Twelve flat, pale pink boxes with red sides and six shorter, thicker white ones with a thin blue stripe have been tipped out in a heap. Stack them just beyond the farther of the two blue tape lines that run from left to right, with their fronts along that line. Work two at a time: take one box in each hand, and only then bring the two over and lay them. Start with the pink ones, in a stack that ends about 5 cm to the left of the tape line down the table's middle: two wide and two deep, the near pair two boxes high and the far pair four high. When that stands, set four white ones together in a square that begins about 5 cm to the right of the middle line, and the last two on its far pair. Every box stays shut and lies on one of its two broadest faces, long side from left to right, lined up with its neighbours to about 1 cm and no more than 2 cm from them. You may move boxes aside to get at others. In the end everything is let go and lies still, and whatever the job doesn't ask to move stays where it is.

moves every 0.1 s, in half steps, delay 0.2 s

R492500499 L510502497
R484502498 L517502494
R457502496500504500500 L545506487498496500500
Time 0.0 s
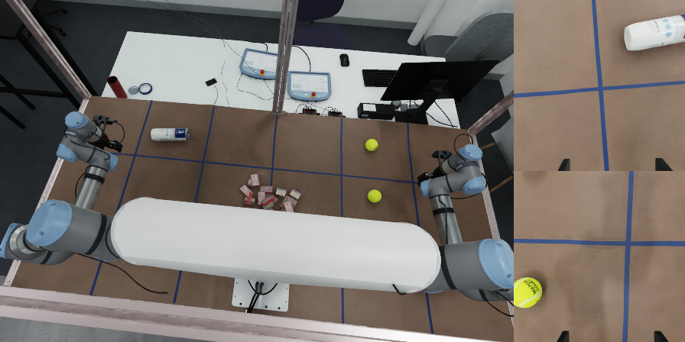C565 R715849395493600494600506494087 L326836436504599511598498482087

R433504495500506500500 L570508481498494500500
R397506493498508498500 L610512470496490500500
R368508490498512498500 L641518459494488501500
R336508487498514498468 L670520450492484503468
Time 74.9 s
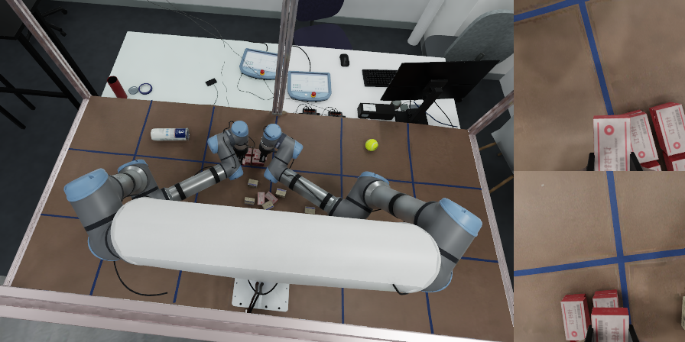C565 R512874450487599509480507402038 L485874443500600498533502594038

R493564551502490500490 L517504589502472500490
R497556528 L512504577500478500490
R499548514 L509506569500482500490
R499536506 L506508558500486500490
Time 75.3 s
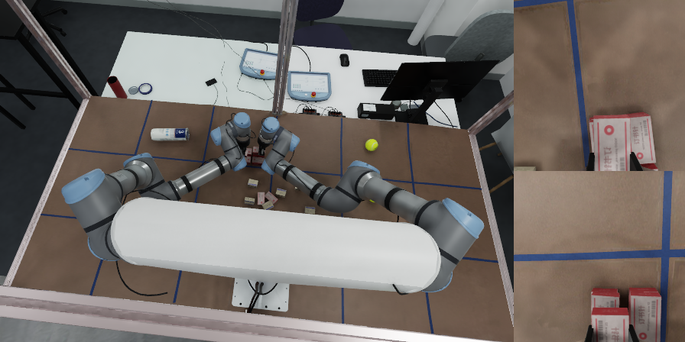C565 R511880461486599509489508401038 L487875455500600499520501598038

R498528498 L503510548500490500490
R496518496 L500510534500492500490
R498510496 L499510524
R496506496500500500514 L499506514
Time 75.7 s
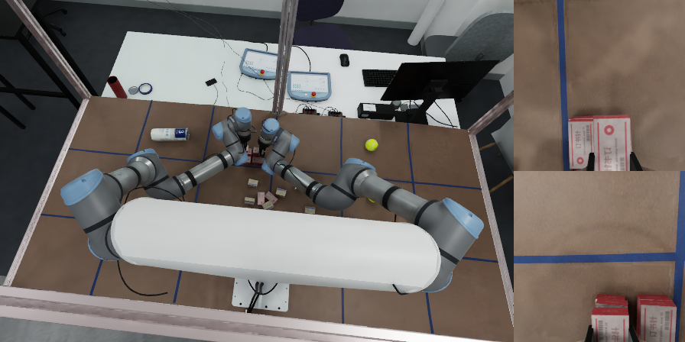C565 R511885463486599510489508401038 L488876462500600499514501599038

R496504496500500500509 L499504508
R496502496500500500509 L500502504
R496502498500500500509 L500502504
R498492498500500500508
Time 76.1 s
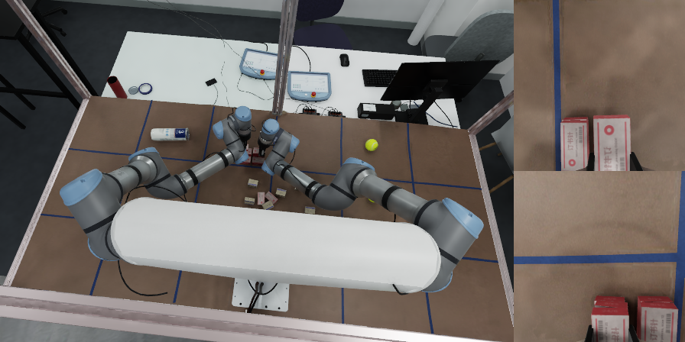C565 R511886463486599510489508401038 L488876465500600499512501599038

R502484498
R506462495 L508502499
R515448492 L514504499
R532430477 L526516497
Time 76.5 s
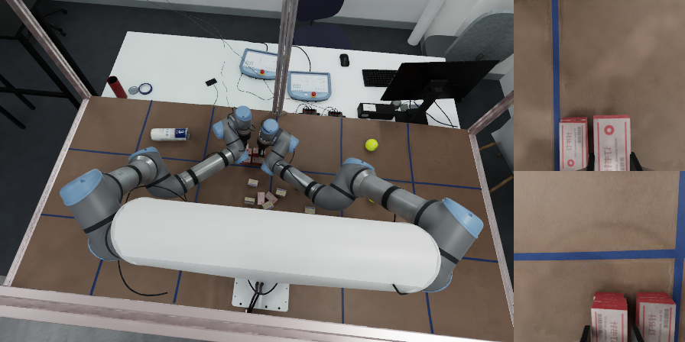C565 R510885462486599510490508401046 L488877465500600499512501599038

R546414463 L536528494
R569406432500500500523 L531542493
R589402406500500500523 L525550491
R605404386500500500523 L515546492
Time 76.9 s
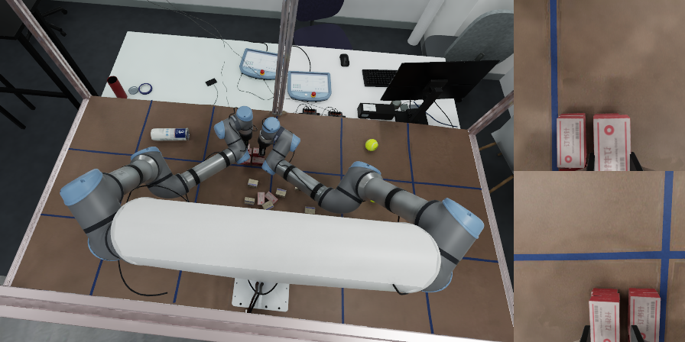C565 R512876459486599510490508401046 L491878465500600499512501599038

R613408374500500500523 L509542493
R612418376500500500512 L506532495
R606426382 L504526496
R592440400 L504516496
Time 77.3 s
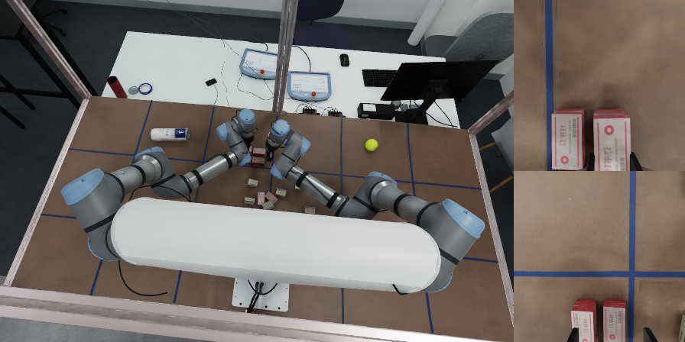C565 R522866447486598510490508401070 L493883465500600499512501599038

R578450415 L504510496
R560462437 L504506496500500500514
R545472453 L504506496500500500509
R531482471 L502504496500500500509
